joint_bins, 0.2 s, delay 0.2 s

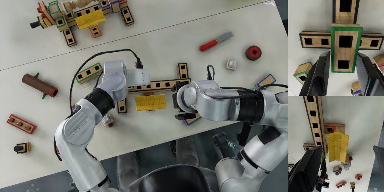R joints -130 -65 91 -28 -92 -70 -31, 219 -76 167, 7 19 -98, -99 10 -5, 64. L joints -109 35 -106 16 -42 43 -61, 318 64 74, 0 0 -100, -99 11 0, 31. Camera 146 32 834, 16 -4 -99, -22 -98 0

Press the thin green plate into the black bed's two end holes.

128 128 128 128 128 128 128 197 128 128 128 128 128 128 128 0
